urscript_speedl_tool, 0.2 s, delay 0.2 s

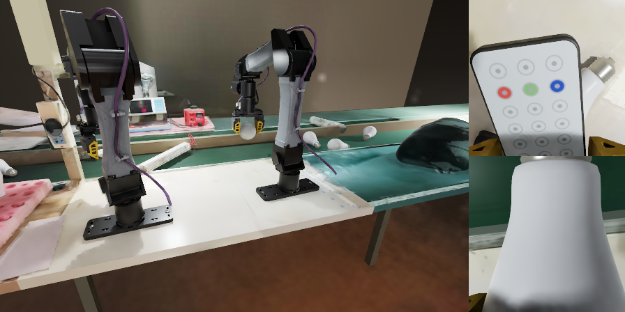R 53 240 872, 0 100 0, 99 0 17, 66. L -372 231 608, 0 100 -1, 69 0 73, 44. Camera 366, 0 37 93, 100 0 0

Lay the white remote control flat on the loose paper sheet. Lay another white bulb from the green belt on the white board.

speedl(in_tool([-0.104, -0.116, 0.002, 0.03, 0.01, -0.19]), a=5) # right
rq_move(87) # right
speedl(in_tool([-0.048, -0.115, -0.025, 0.01, -0.01, 0.15]), a=5) # left
rq_move(146) # left
